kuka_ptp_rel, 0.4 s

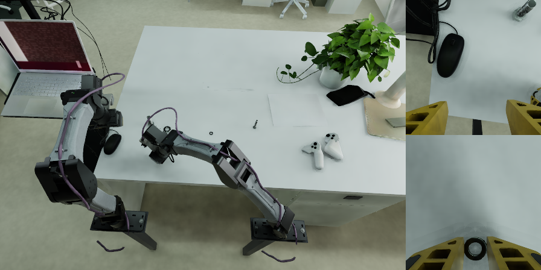R joints 61 142 119 -41 0 0, 282 200 37, 22 39 -90, 87 -49 0, 18. L joints 9 85 84 -71 0 0, 314 363 224, 32 6 -94, 17 -99 0, 50. Camera -186 -18 935, 55 2 -83, 5 -100 1

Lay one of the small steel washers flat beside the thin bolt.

R: PTP_REL {A1 0.18, A2 0.48, A3 0.82, A4 -0.61, A5 0.17, A6 -0.38}
R: GRIP(13.4)
L: GRIP(50.6)
